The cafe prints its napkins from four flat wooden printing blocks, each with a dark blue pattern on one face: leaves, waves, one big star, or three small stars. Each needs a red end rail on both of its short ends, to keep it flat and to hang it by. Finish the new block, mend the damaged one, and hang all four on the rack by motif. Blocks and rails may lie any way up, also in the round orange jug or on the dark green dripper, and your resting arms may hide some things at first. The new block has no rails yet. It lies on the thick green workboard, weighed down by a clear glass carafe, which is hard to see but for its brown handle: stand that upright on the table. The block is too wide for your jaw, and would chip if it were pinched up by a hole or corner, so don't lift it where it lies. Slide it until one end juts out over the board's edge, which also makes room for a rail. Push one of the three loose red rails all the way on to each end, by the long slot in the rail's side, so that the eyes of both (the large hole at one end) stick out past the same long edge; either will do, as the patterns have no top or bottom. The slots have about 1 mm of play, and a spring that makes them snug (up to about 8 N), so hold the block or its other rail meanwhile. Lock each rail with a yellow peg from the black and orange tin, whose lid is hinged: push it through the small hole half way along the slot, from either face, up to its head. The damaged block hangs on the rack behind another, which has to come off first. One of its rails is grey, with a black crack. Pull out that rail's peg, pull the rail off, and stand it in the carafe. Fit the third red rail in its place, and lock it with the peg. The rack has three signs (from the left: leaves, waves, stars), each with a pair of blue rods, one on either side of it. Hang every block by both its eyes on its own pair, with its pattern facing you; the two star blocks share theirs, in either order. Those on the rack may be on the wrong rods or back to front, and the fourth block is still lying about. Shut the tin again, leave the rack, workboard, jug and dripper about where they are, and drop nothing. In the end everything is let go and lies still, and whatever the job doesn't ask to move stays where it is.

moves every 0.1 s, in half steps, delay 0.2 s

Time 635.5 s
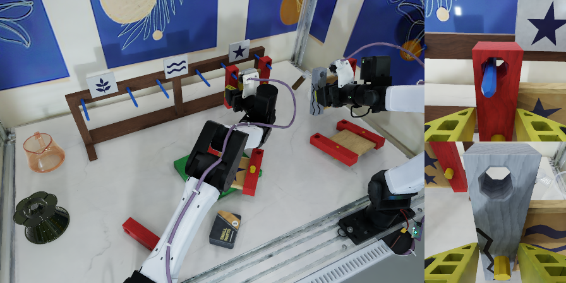C545 R586637445460549577589499547033 L519639457455499589589499545033

L488504517
L488504519
L488504519
L488504519
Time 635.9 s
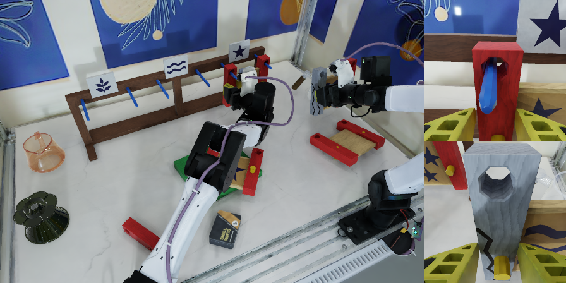C545 R586637445460549577589499547033 L518639459455499589589500545033

L488504517
L488506519
L488508517
L490508513
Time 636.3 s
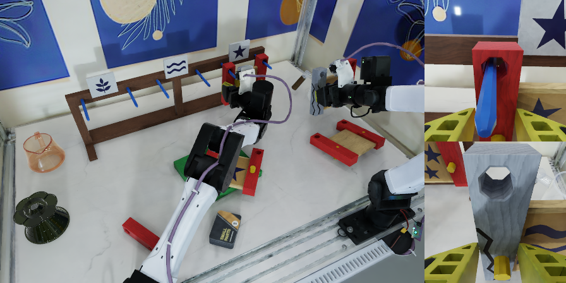C545 R586637445460550577589499547033 L517639462455499589589500545033

L492506508
L494506504
L494506504
L494506504
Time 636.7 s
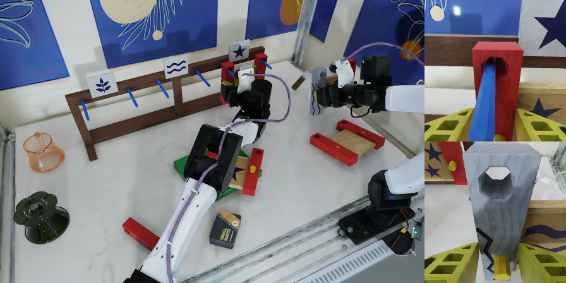C545 R586637445460550577589499547033 L516639463455499589589500545033

L494504504
L495504502
L497504501
hold
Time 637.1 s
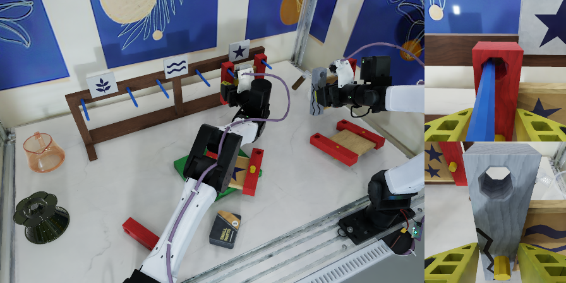C545 R586637445460550577589499546033 L516640463455501589589501545033

hold
hold
hold
hold
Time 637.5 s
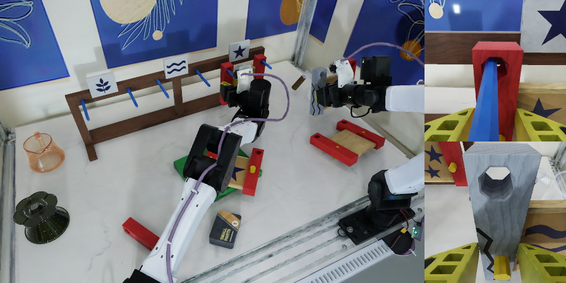C545 R586637445460550577589499546033 L516640464455501589589501545033

L500498500502500501520
L500498500502500501520
L500498500502500501517
L500512500
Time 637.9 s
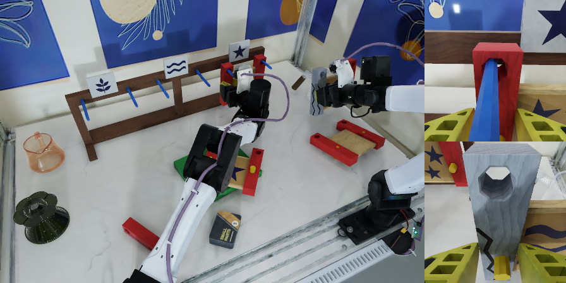C545 R586637445460550577589499546033 L516639464455500589589499545042

L499522497493500506500
L498524499492500508500
L500524500492500508500
L500524500491500505500
L501522498493500506500
L500524500493500506500
L500518500493500506500
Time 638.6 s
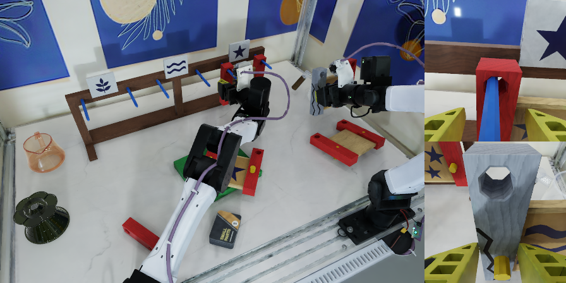C545 R586637445460550577589499546033 L516637464455498589589496545051

L500510500
L500510500
L500510500
L500506500
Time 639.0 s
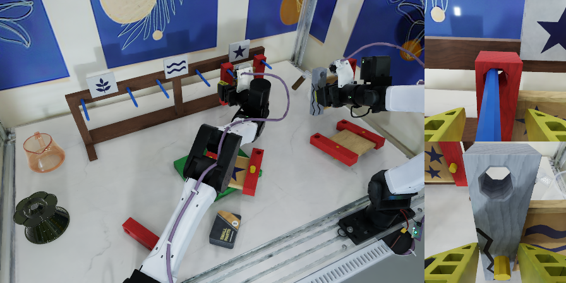C545 R586637445460550577589499546033 L516639464455499589589499545051

L500506500
L500506500
L500504500
hold
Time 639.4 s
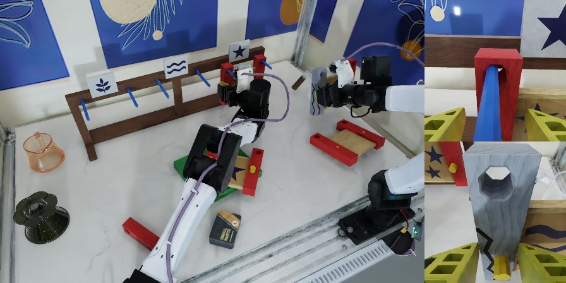C545 R586637445460550577589499546033 L516639464455499589589500545051

hold
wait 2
L511500481
L521502461
L530490446
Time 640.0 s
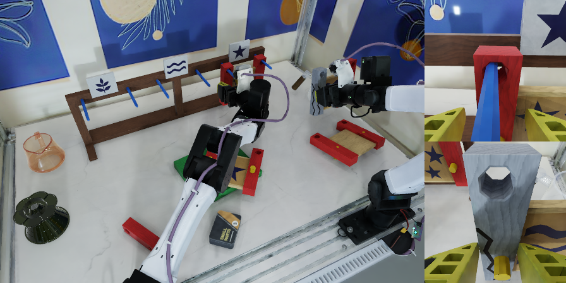C545 R586637445460550577589499546033 L516641463455500589589501545051

L538434438515498491500
L544378434524498484500
L532354453532496481500
L523368451528494482500
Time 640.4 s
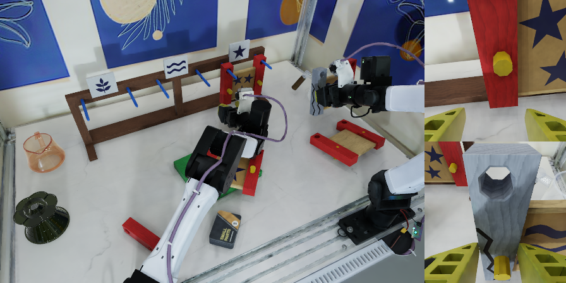C545 R586637445460550577589499546033 L518658456457510590590514542051

L511388446512496481500
L502406431496500483500
L491406437486502481506
L494408445483506479506
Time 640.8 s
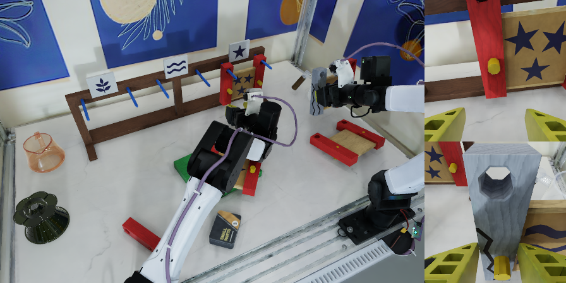C545 R586637445460550577589499546033 L522654448460511591591514539051

L493424451477510479500
L491448450467514481500
L488466449459514484500
L484470447456514485500
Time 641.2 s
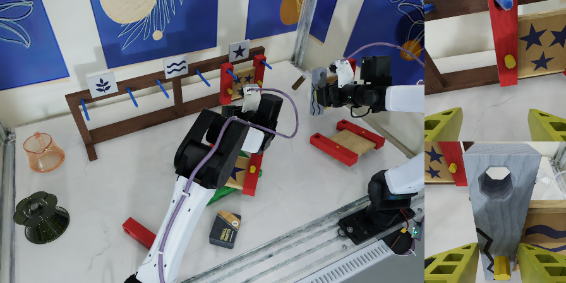C545 R586637445460550577589499546033 L520648440464526589593515533056

L475470443456512485500
L471468441456512485500
L473466438454512486500
L477464438454512486500
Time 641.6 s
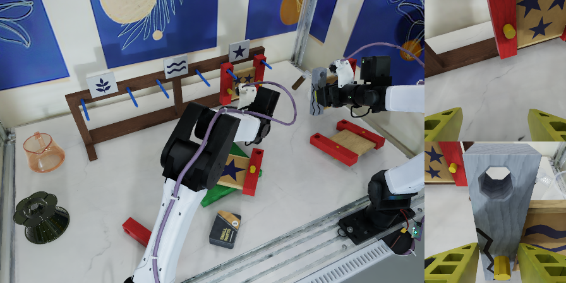C545 R586637445460550577589499546033 L518651432473550582596520520056

L479460438455512487500
L481448444459512484500
L481438444461512485500
L483436444461514485500
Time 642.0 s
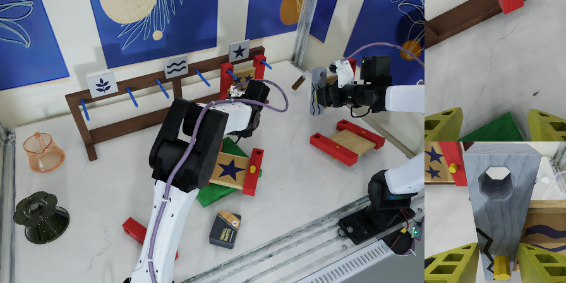C545 R586637445460550577589499546033 L514656423479573565597522507056

L482436442459516489500
L482440437458518490500
L481446435456520492500
L480460430453520493500
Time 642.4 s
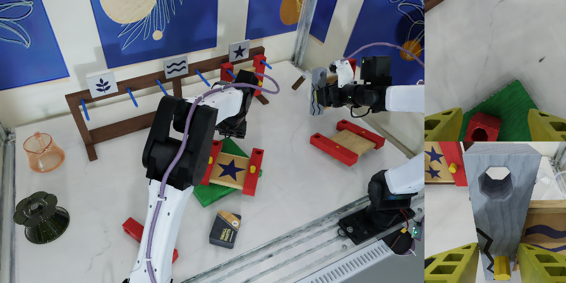C545 R586637445460550577589499546033 L511655416487588546599516496056

L480472432452520494500
L482488436453518497500
L485502439457516499500
L489500449468512499500
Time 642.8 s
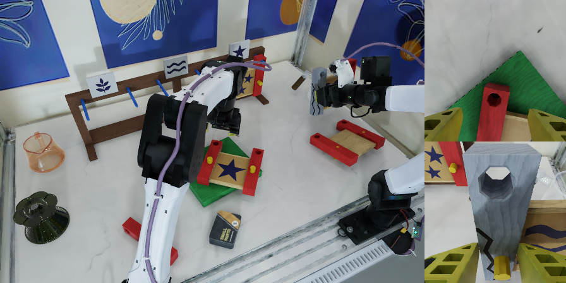C545 R586637445460550577589499546033 L507650410495596529599510486056

L491490457474510500500
L491482466480508500500
L491482470481508498500
L489484469481506498500
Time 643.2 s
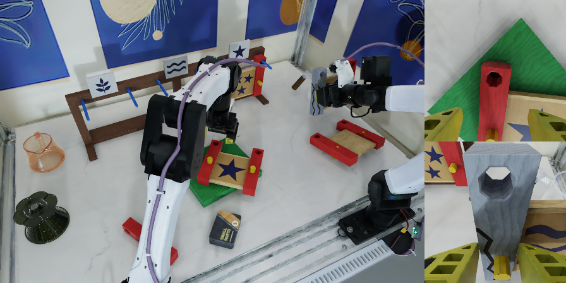C545 R586637445460550577589499546033 L506652404497599513598506479056

L488486468478506499500
L488486468480506500500
L492484473485506500500
L493484475489504500500
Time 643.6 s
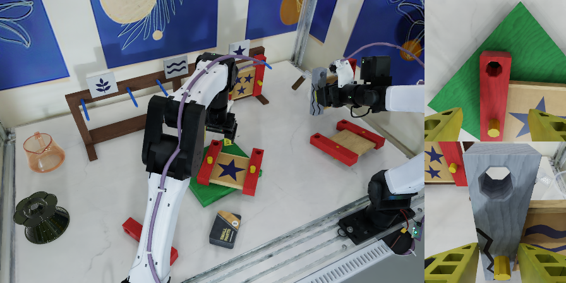C545 R586637445460550577589499546033 L505652402498600505597503476056

L496482483494502499500
L497482488
L496482489
L495482491
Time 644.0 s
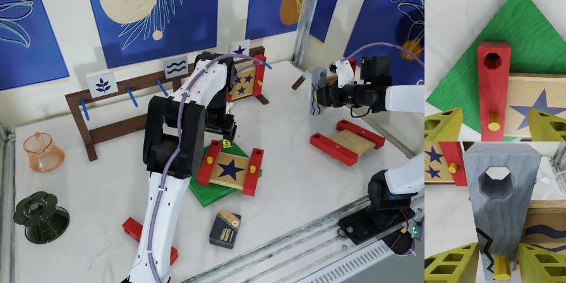C545 R586637445460550577589499546033 L505652400499600500597501474056

L496484494
L496490494
L497494497
L499496497
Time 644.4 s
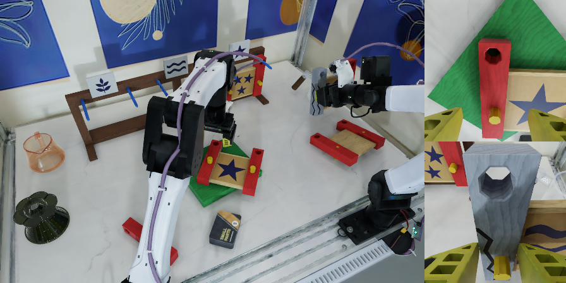C545 R586637445460550577589499546033 L504650399499600500597501474056

hold
hold
hold
hold
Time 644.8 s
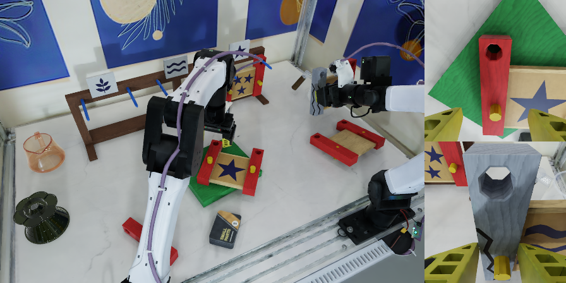C545 R586637445460550577589499546033 L504650398499600499597501474056

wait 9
L499516502
L497532501501502498500
L498536499
L497532501
L501520507506502496500
L501516507506502496500
L502508505508502497500
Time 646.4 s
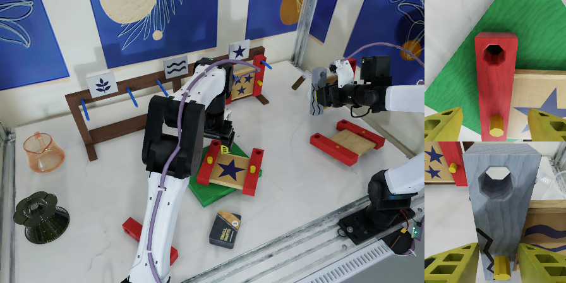C545 R586637445460550577589499546033 L503657397498600496596501473056

L500506504508502497500
L501506503506502496500
L502502505508500497500
L502500505508500497500
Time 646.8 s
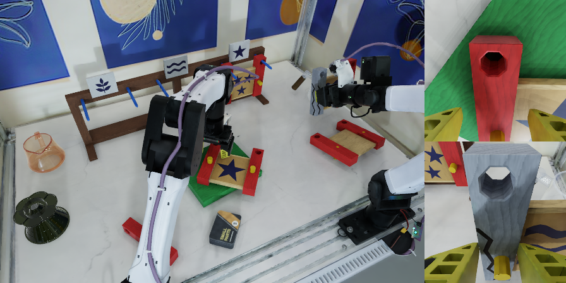C545 R586637445460550577589499546033 L503661397498600496596500473056

L501498503506500496500
L501498503505500498500
hold
L501498503
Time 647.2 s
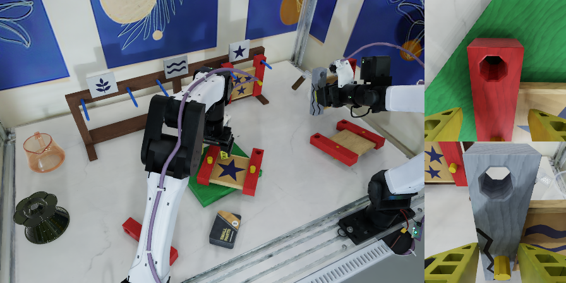C545 R586637445460550577589499546033 L503662397499600496596500473056

L501498503
hold
hold
L501498503
hold
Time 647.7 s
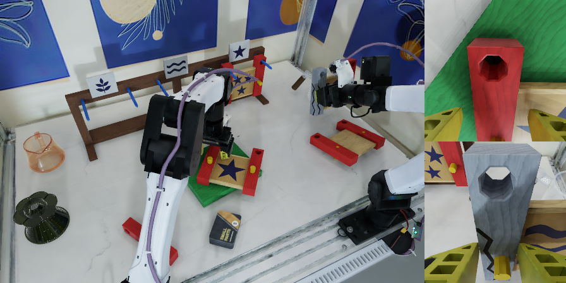C545 R586637445460550577589499546033 L503662397499600497596500473056

hold
hold
L500498500500500500460
L500498500500500500460
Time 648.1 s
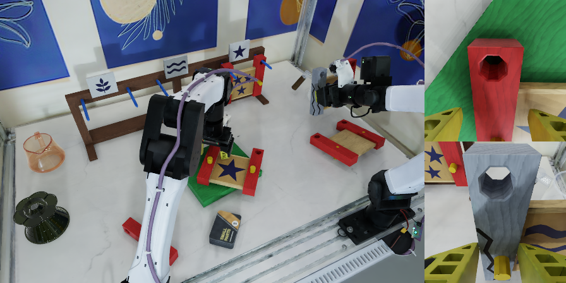C545 R586637445460550577589499546033 L503662397500600498596500473056

L499498497500500500464
L499498497500500500469
L499498497500500500469
L499498497500500500469
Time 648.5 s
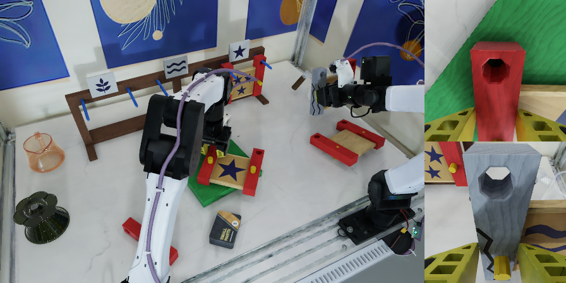C545 R586637445460550577589499546033 L504662398500600499596500473033

hold
hold
hold
hold
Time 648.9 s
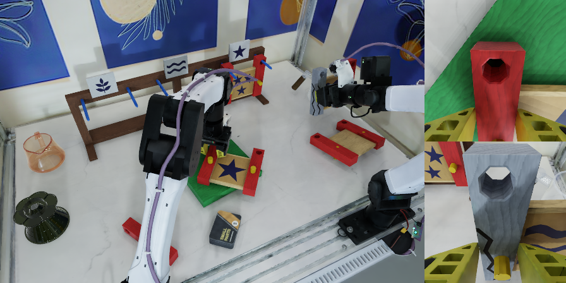C545 R586637445460550577589499546033 L504662398500600500596500473033

L499480497
L501460498
L501442503502500501490
L504428506505498502490
L509422515517494505490
L513418521526490509490
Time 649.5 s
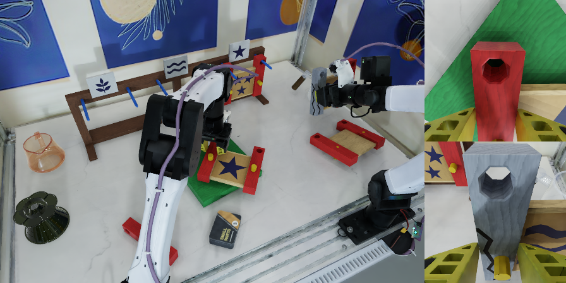C545 R586637445460550577589499546033 L504658399501600501596500473033

L516412529536484512490
L525400542548482510490
L531394553557478505490
L532392562562476503490
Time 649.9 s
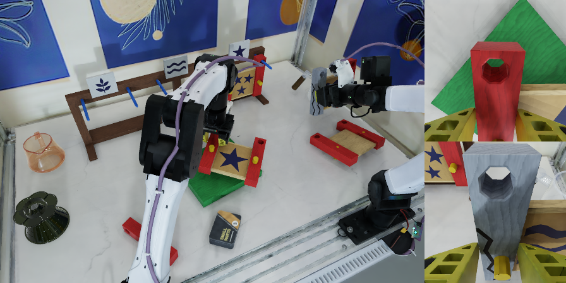C545 R586637445460550577589499546033 L505650401496600509597506475033

L528402567565472502490
L526412566565472502490
L526424570565472500490
L530424576568472499490
